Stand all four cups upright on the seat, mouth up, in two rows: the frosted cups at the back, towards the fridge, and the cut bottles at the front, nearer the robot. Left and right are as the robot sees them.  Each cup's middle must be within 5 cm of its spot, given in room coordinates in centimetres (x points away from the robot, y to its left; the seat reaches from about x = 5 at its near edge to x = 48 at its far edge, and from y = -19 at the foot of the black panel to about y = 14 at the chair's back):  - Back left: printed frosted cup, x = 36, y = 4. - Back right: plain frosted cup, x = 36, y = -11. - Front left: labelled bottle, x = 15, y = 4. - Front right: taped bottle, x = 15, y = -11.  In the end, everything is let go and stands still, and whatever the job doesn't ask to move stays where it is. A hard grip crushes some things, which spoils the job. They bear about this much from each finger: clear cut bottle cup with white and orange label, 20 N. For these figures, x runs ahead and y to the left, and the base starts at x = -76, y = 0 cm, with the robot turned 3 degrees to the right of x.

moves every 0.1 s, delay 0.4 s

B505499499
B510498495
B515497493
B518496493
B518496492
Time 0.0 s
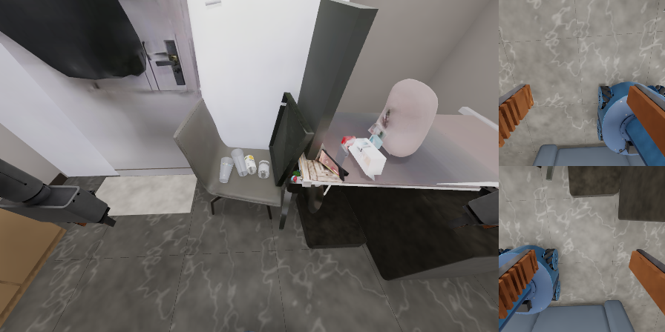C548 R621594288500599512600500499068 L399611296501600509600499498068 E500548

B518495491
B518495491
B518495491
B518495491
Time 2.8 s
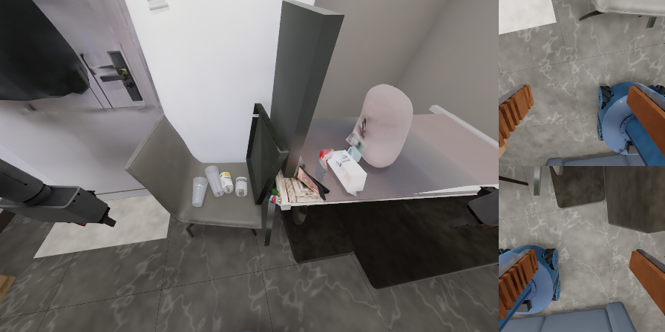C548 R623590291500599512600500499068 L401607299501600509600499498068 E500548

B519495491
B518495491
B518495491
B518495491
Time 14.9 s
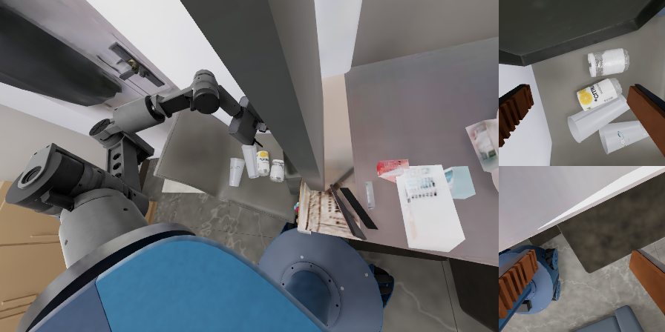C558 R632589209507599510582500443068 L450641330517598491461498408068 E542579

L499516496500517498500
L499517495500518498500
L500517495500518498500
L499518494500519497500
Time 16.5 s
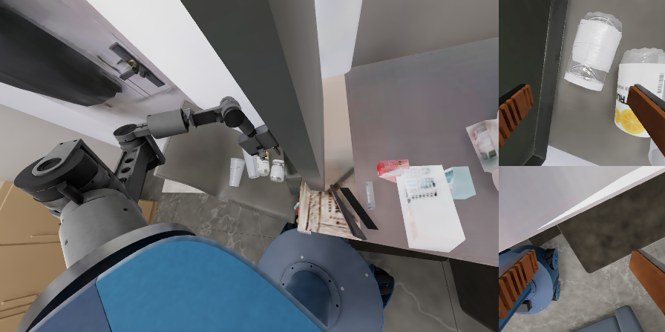C558 R632589209507599510582500443068 L447670321515595475401515495068 E542579

L498509496500508498500
L498506497500505498500
L499503498
hold
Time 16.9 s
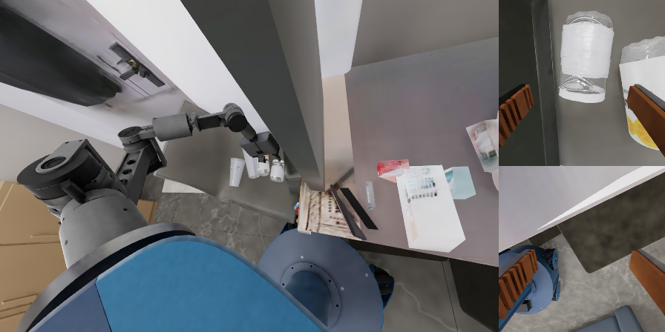C558 R632589209507599510582500443068 L446675318515595472403520516068 E542579

hold
hold
hold
hold
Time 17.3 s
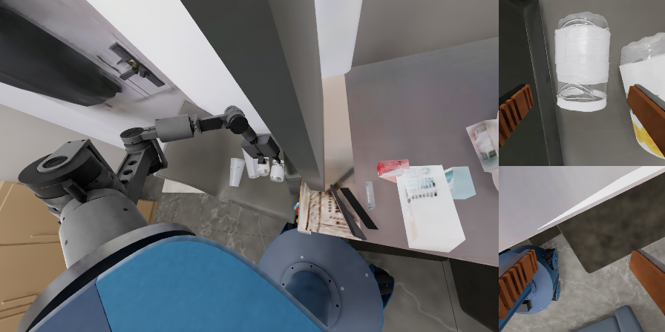C558 R632589209507599510582500443068 L445677317515595471405522522068 E542579

L501505500
L501510500
L502512500
L502513500
L503513499
L503513499
L503513499
L503513500
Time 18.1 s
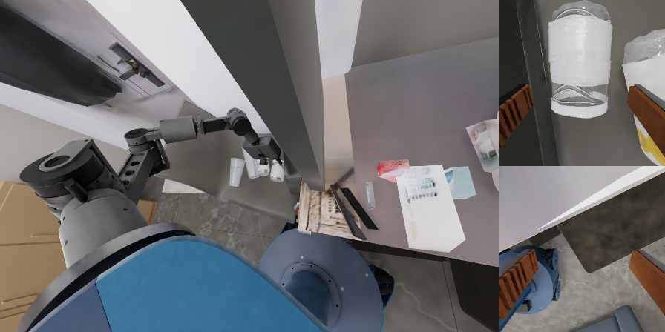C558 R632589209507599510582500443068 L446682317515595471405522521068 E542579

L503511500
L503510499
L503508499
L502506499
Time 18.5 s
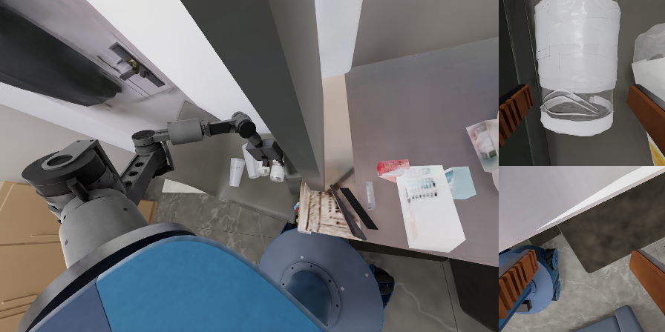C558 R632589209507599510582500443068 L447687317515595471405522522068 E542579

L501504500
L501503500
L501502500500500500495
L501500500500500500495
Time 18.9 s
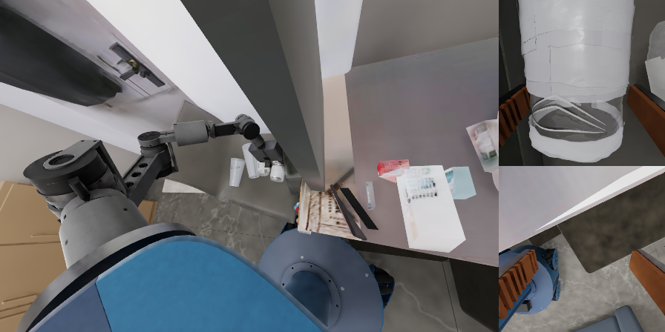C558 R632589209507599510582500443068 L448691317515595471405522522068 E542579

L500500500500500500492
L500500500500500500492
L500500500500500500492
L500500500500500500495
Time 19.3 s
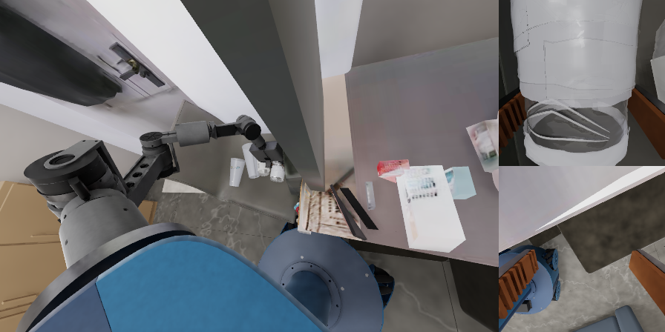C558 R632589209507599510582500443068 L448692317515595471405522522064 E542579

L500500500500500500495
L500494500500500500506
L501488500
L500487501
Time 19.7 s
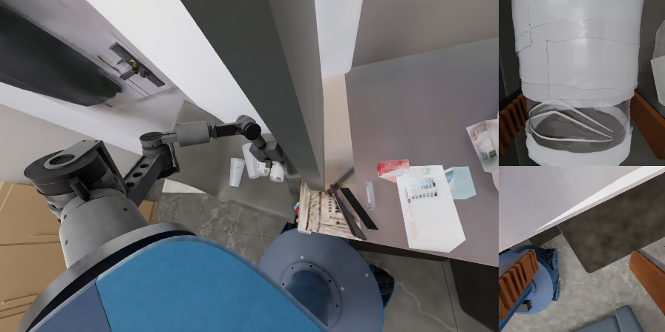C558 R632589209507599510582500443068 L448692317515595471405522522061 E542579

L499487501
L497489499502498502500
L494489498503497504500
L493489497505497504500
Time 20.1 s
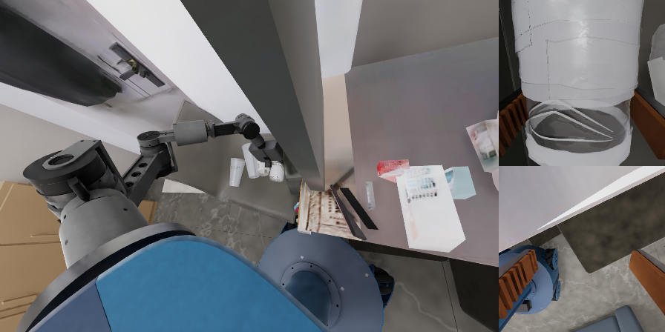C558 R632589209507599510582500443068 L448690317515594471405522522061 E542579

L494490497506495504500
L495489498506495503500
L496488499507494503500
L499488498507494502500
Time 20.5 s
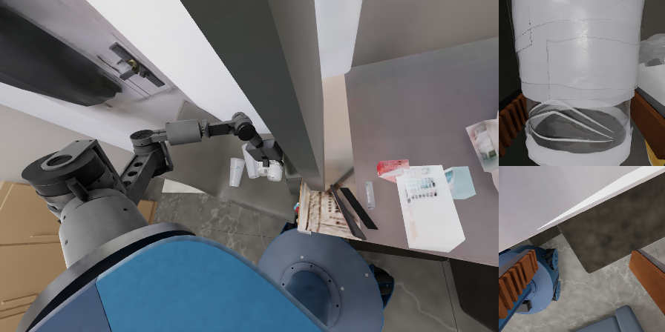C558 R632589209507599510582500443068 L447684316513596475403518519061 E542579

L501488497507495500500
L502488498506495500500
L503489499505495499500
L504489499505495498500
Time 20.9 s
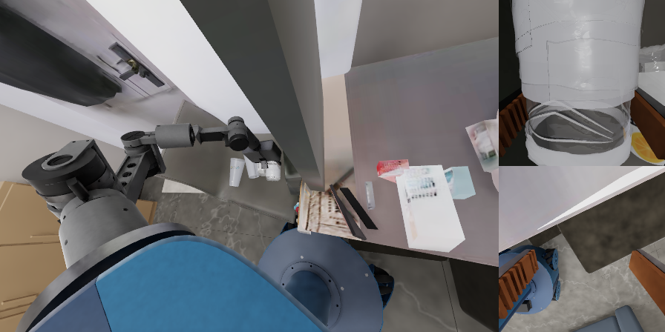C558 R632589209507599510582500443068 L446679316510598485401512511061 E542579

L504488498505495498500
L502494499502498499500
hold
hold
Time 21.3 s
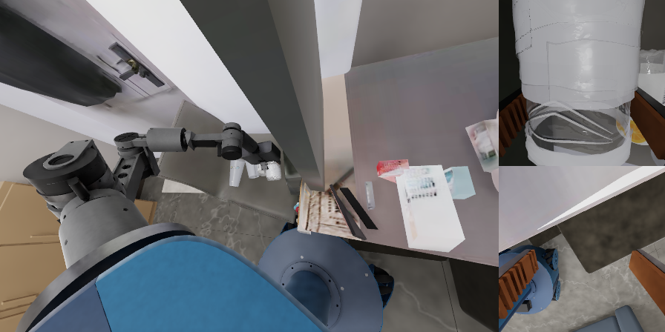C558 R632589209507599510582500443068 L447674315512599496401512502061 E542579

hold
hold
L499501498501501501500
L495504492501502504500
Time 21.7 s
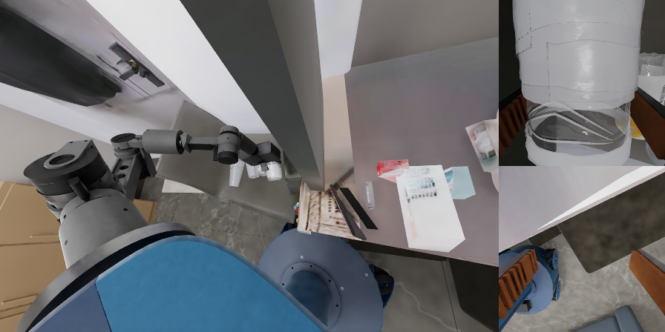C558 R632589209507599510582500443068 L447672314513599498401513500062 E542579

L490508484501505507500
L487511479503507509500
L486511475505508510500
L487508474507508511500
L490504474508508510500
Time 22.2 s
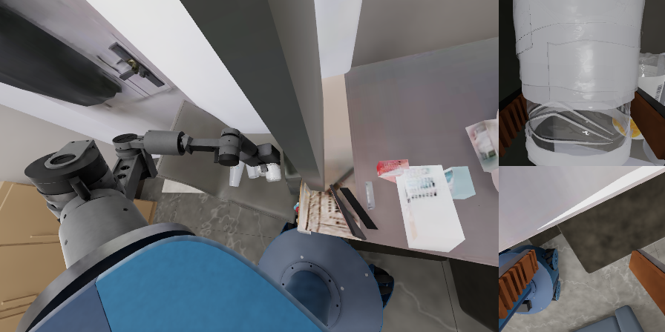C558 R632589209507599510582500443068 L446673312509600499400509503061 E542579

L494499474510508508500
L499493476512506506500
L504486479513504504500
L507481479513502501500
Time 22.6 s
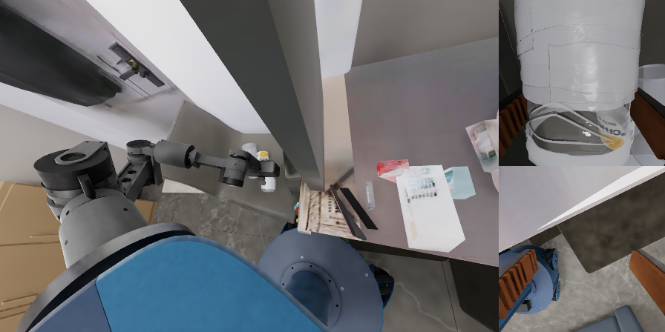C558 R632589209507599510582500443068 L439677302493599508401492515061 E542579

L509476480513499499500
L509473482512497497500
L508473485510495496500
L506474488509494496500
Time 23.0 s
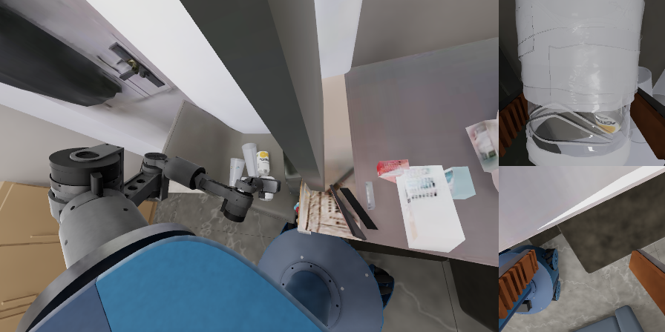C558 R632589209507599510582500443068 L439673292486595528404481519061 E542579

L504477490508494496500
L502482492505495497500
L501490495502498498500
L500497498
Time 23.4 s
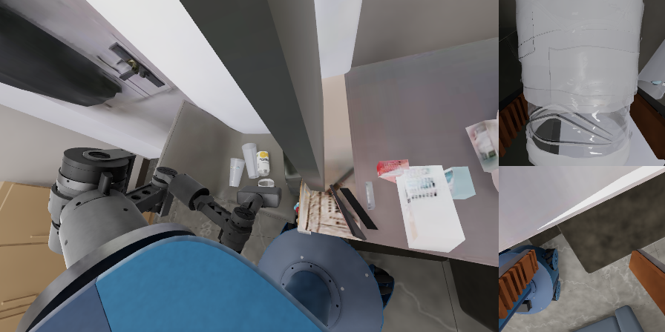C558 R632589209507599510582500443068 L442661285488589543402482510061 E542579

hold
hold
hold
hold
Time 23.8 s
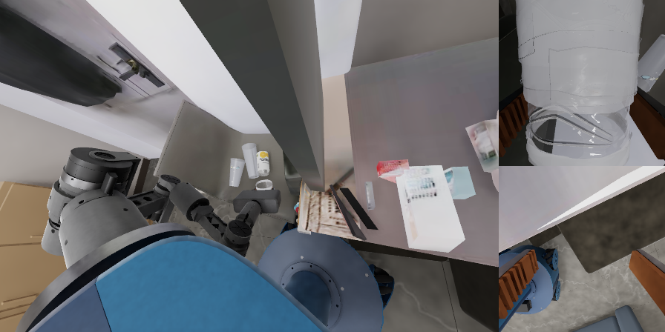C558 R632589209507599510582500443068 L443655283489587548401486503061 E542579

L500501502501499500500
L500505506504497500500
L499509510507496499500
L498513514510496498500
L497515518513496498500
L496516520516496498500
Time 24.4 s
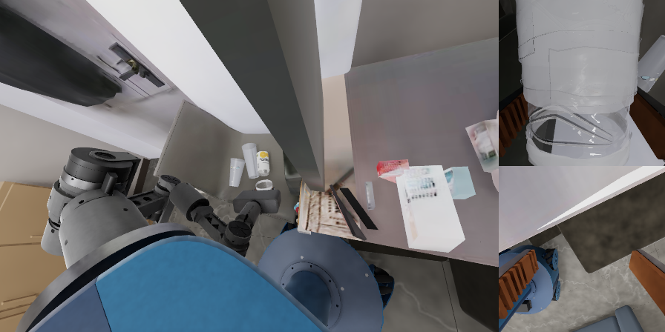C558 R632589209507599510582500443068 L443655283489586549401486502061 E542579

L495516520518497498500
L496515517518500498500
L496513514518503497500
L497512510517505497500
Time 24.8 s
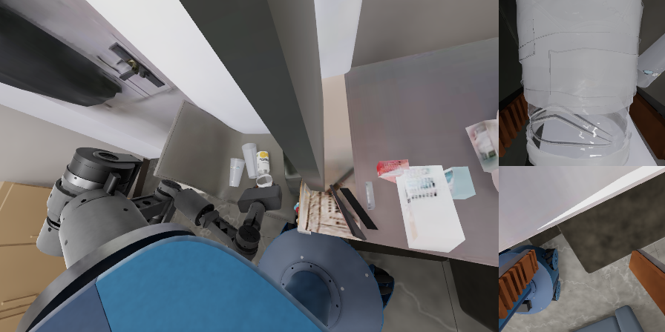C558 R632589209507599510582500443068 L442661291487576563401489492061 E542579

L499511506516508498500
L501510500515511498500
L502510494513512498500
L502511490510513499500
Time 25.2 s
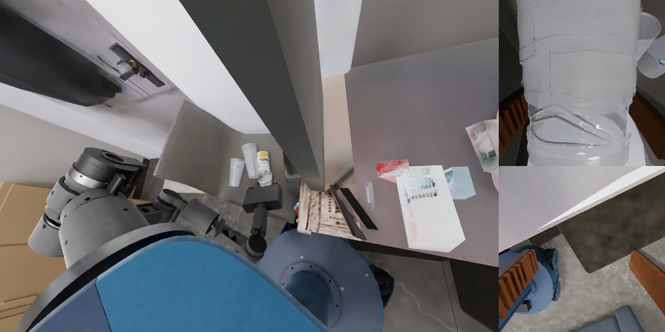C558 R632589209507599510582500443068 L440667298491557582400497491061 E542579

L503511487507514500500
L503509486506513500500
L502508486504510500500
L502507488502508500500
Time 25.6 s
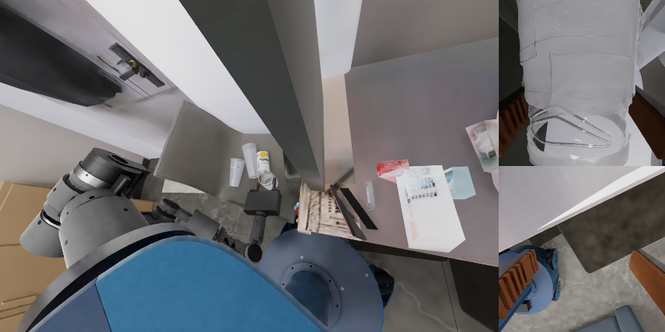C558 R632589209507599510582500443068 L440672297507538592400501507062 E542579

L501504493501505500500
L500501497
hold
hold
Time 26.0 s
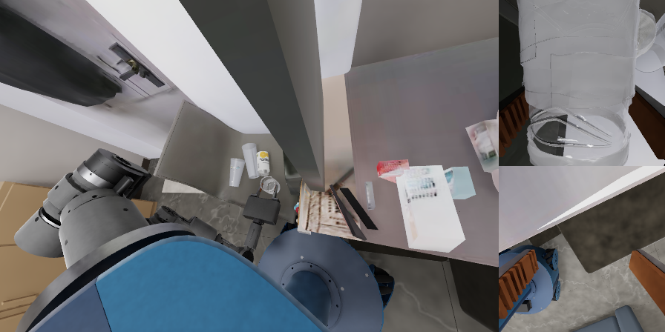C558 R632589209507599510582500443068 L441676292523530592403500524062 E542579

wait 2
L500504500
L500507500
L501507500
L501506500
L500504500
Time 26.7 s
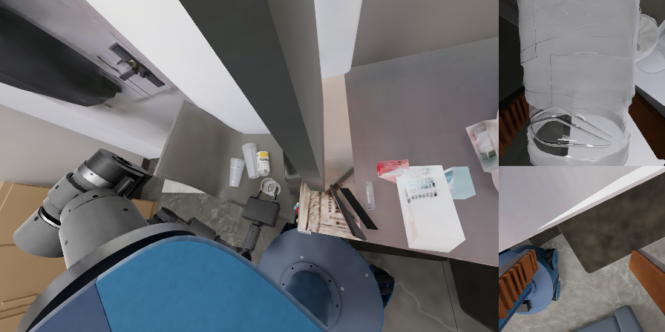C558 R632589209507599510582500443068 L441677290526530592404500527062 E542579

L500503500
L500501500500500500514
L500500500500500500506
hold
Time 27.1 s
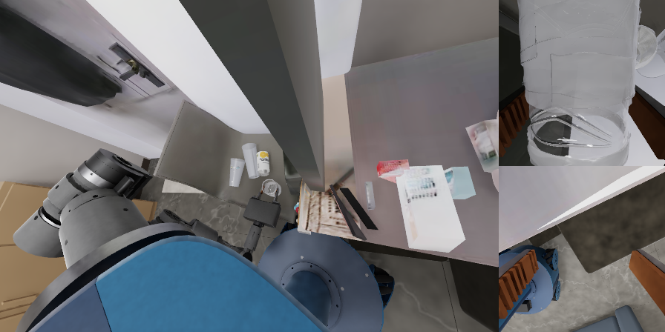C558 R632589209507599510582500443068 L441680290526530592404500527062 E542579

hold
hold
hold
L499497495
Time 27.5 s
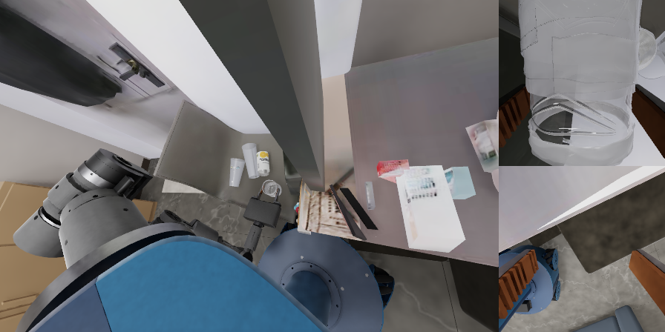C558 R632589209507599510582500443068 L441680290526530592404500527067 E542579

L498494491
L498494490
L498494490
L497493490
L497493490
L497492493498497499500
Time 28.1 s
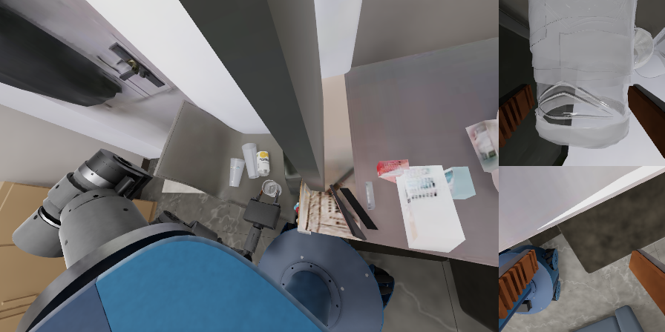C558 R632589209507599510582500443068 L441679288526530592404500527067 E542579

L497490497497495498500
L497490502494492497500
L497490505492490496500
L498490507491490495500
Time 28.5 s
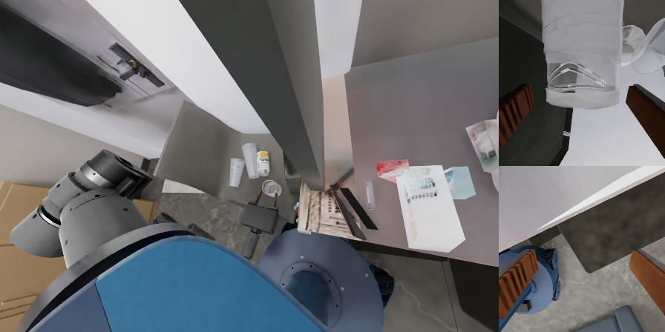C558 R632589209507599510582500443068 L440676284525531592404501526067 E542579

L499491507490490496500
L500491506488491496500
L501490504487491495500
L502490502487492495500
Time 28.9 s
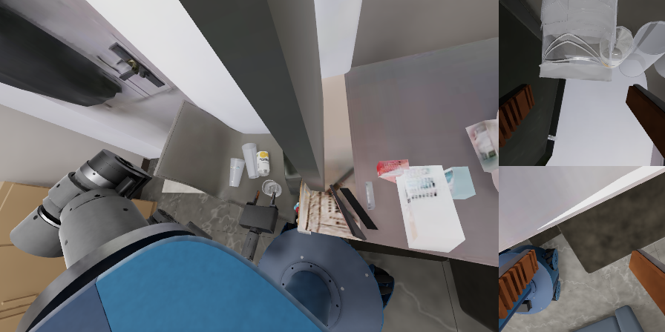C558 R632589209507599510582500443068 L439672284516539591401508514067 E542579

L504490500488494496500
L502494500493497498500
hold
hold
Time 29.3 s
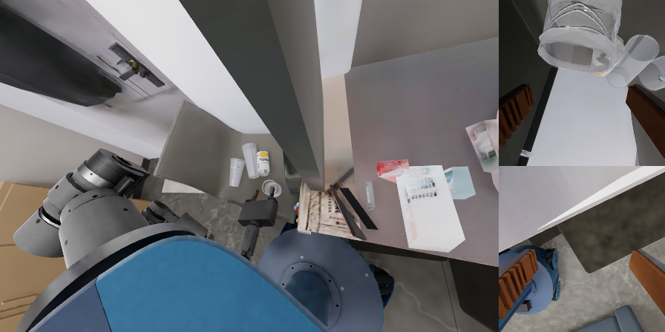C558 R632589209507599510582500443068 L439667286506555583401516497067 E542579

hold
hold
L500500502
L499503507499499501500
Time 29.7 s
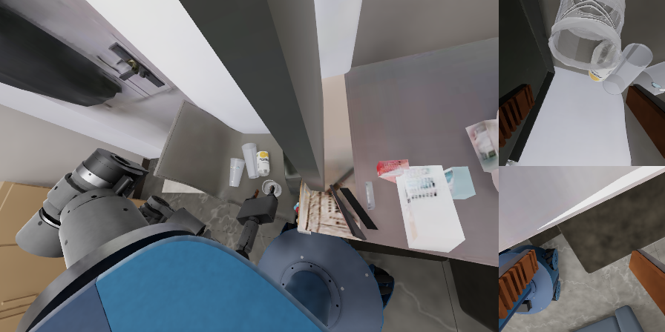C558 R632589209507599510582500443068 L440665286505562579402518492067 E542579

L498506513498498503500
L498507518496498505500
L497508522494497505500
L497508525493497505500
L497507526492497506500
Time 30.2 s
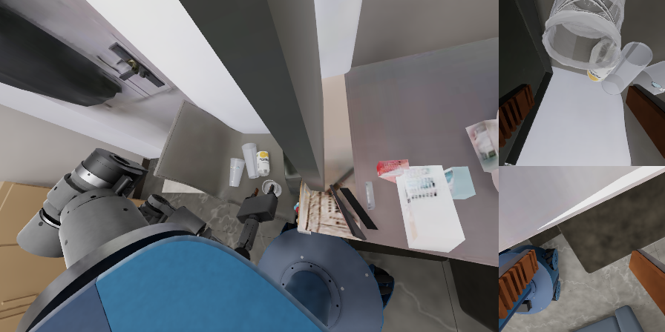C558 R632589209507599510582500443068 L439666288503562578402516490067 E542579

L498506526492497506500
L499503525491497505500
L499500521489497504500
L501497518489498504500
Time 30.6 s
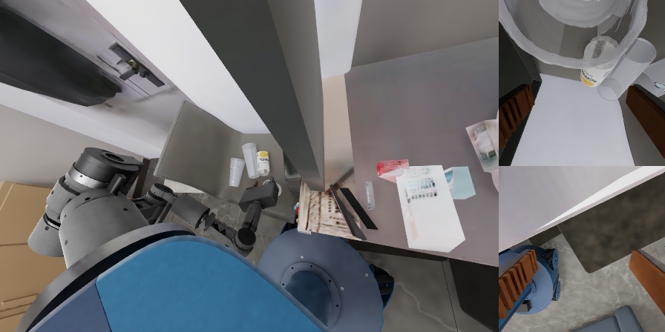C558 R632589209507599510582500443068 L438670298494570572401507485067 E542579

L502495515489499503500
L503492511489499502500
L503491508490499502500
L503490505491500501500
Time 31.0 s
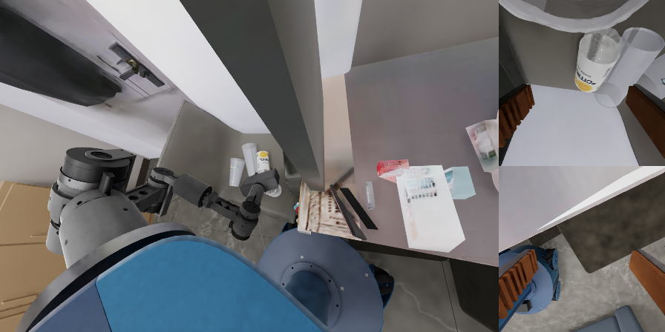C558 R632589209507599510582500443068 L437671307486579560402496481067 E542579

L503490502491500501500
L502492501493500501500
L502493500495500500500
L501496500
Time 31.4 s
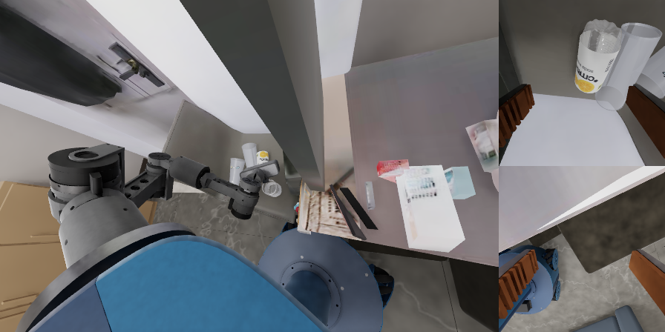C558 R632589209507599510582500443068 L439668311482587546402490482067 E542579

hold
hold
hold
hold
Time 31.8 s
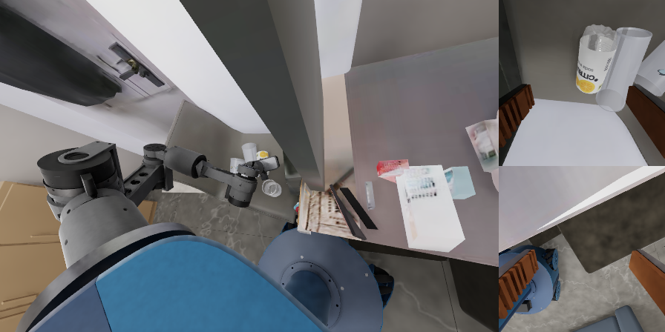C558 R632589209507599510582500443068 L440664312481591538402487483067 E542579

hold
L498502500499501501500
L493508501495502503500
L487516503491502506500
L482520505488502507500
L480521505484501506500
L481520505482500504500
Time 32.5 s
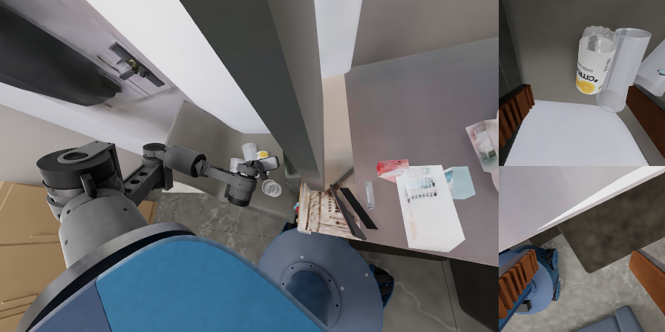C558 R632589209507599510582500443068 L439665311481591536402486485067 E542579

L485518506483499501500
L490514507484497498500
L496509509485496495500
L502505512488496493500
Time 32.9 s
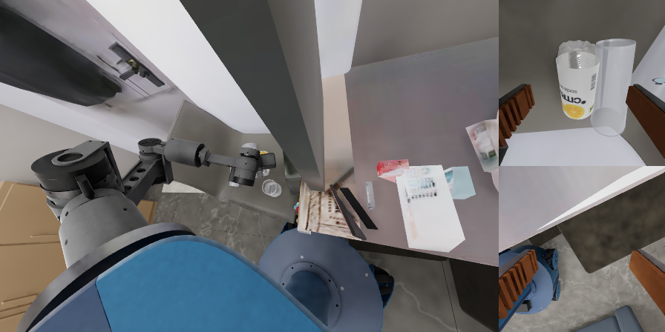C558 R632589209507599510582500443068 L432674313473595516404474493067 E542579

L506502513491495492500
L506500511494496493500
L504500507497497496500
L502500502
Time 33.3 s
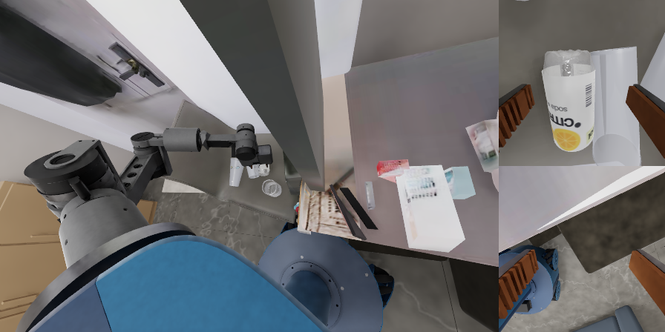C558 R632589209507599510582500443068 L429680317479597490402478497067 E542579

hold
hold
hold
hold
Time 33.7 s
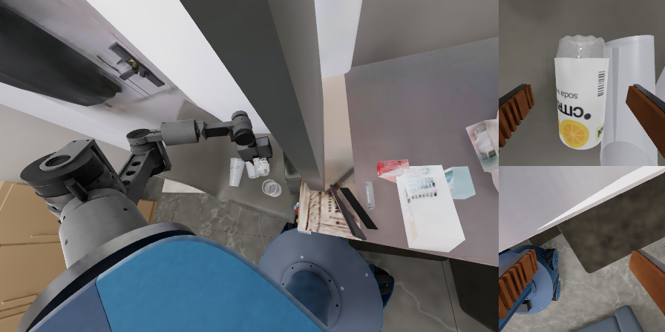C558 R632589209507599510582500443068 L430680320486598484401485494067 E542579

L499505501
L499510502500501500500
L500511501
L500512500
L500511500
L501510499
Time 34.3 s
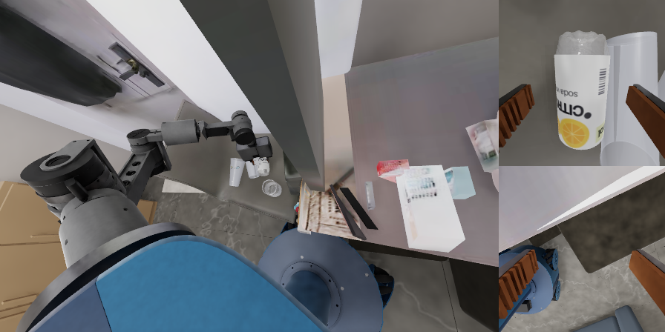C558 R632589209507599510582500443068 L430681321486598484401485494067 E542579

L501507499
L500505500
L500504500
L500503500
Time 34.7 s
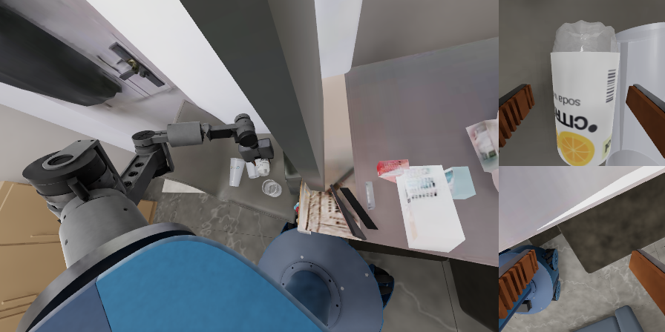C558 R632589209507599510582500443068 L430686321486598484401485494067 E542579

L502501500
L503500500
L504499500
L506497500
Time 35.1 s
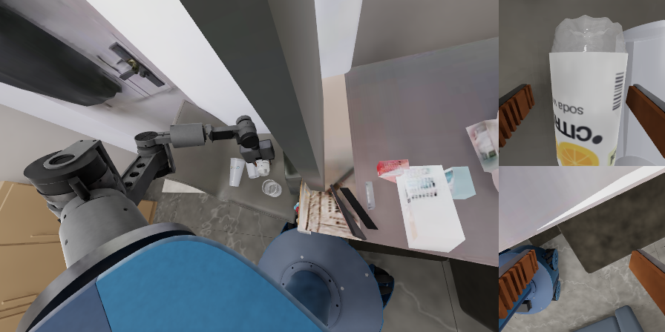C558 R632589209507599510582500443068 L430688321486598484401485494067 E542579

L507497500
L508497500
L509497501
L509498501
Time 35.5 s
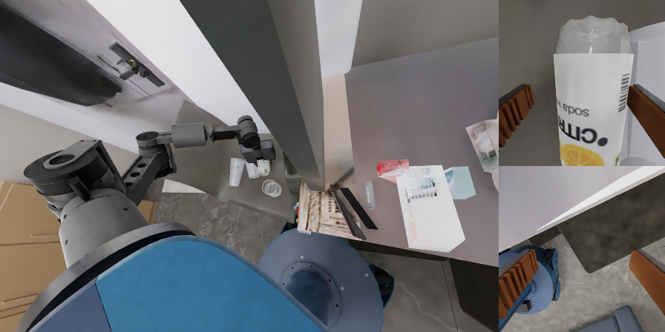C558 R632589209507599510582500443068 L432688321486598484401485495067 E542579

L509498500
L509498500
L505499500
L503498500
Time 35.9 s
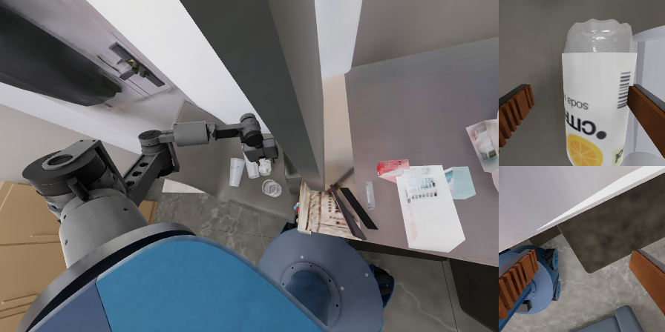C558 R632589209507599510582500443068 L435687321486598484401485495067 E542579

L503496500
L498494499496499498500
L493493497492499496500
L493495498493499497500
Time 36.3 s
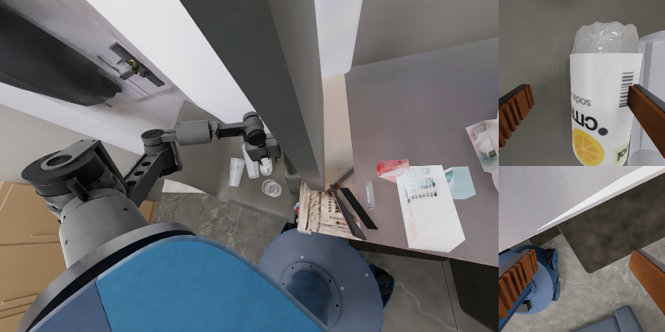C558 R632589209507599510582500443068 L438686321486598484401485495067 E542579

L496497499494499498500
L497498499494499498500
L497498499495499498500
L497498499496499498500
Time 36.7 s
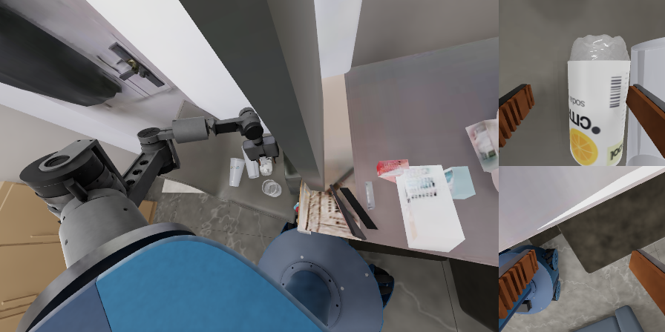C558 R632589209507599510582500443068 L437684320489597477401488495067 E542579

L498499499496499498500
hold
L499499499497500499500
L498499499496500499500
